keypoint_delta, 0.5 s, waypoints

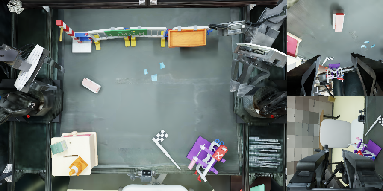R 220 479 24, -41 30 -86, -3 94 34, 26. L -317 667 71, 44 87 -23, 49 -2 87, 53. Camera 853, -3 100 2, 100 3 0

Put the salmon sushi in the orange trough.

R500500500500500500500500500 L543618504499503488490496483
